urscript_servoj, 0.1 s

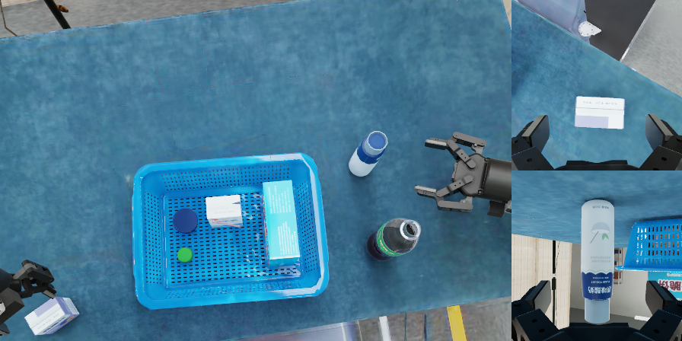R joints -52 56 8 -112 61 105 -30, 452 -380 111, 38 89 -26, -92 39 0, 85. L joints 37 12 -15 -161 0 155 123, 264 339 157, -27 -17 -95, -55 83 1, 85. Camera 216 -38 1086, 26 -3 -97, -11 -99 0
servoj([-0.9019, 0.9752, 0.1428, -1.9510, 1.0728, 1.8400, -0.5299]) # right
rq_move(0) # right
servoj([0.6498, 0.2108, -0.2621, -2.8118, 0.0019, 2.6977, 2.1496]) # left
rq_move(0) # left

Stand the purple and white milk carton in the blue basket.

servoj([0.6376, 0.3214, -0.2228, -2.7784, 0.0857, 2.7281, 2.1582]) # left
